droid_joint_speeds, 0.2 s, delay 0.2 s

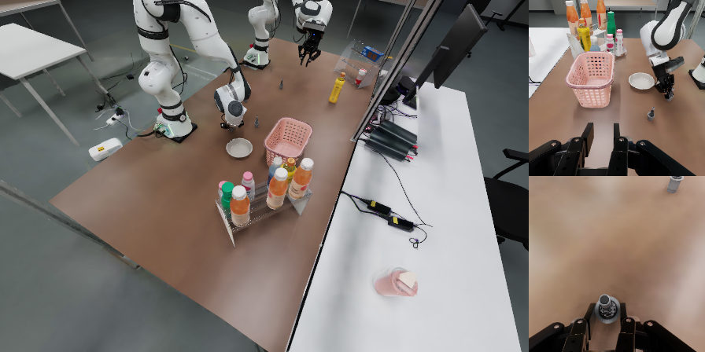R joints 18 11 -4 -154 48 135 -163, 264 -361 34, -40 42 -82, 72 69 0, 32. L joints -26 13 -11 -110 -69 139 101, 529 25 350, 6 -82 -57, -100 -7 0, 28. Camera 844 -1156 876, -22 55 -81, 88 46 7

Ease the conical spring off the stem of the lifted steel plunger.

[0.00, -0.61, -0.09, -0.19, -0.21, -0.22, 0.50, 1.00, 0.00, 0.00, 0.00, 0.00, 0.00, 0.00, 0.00, 0.68]
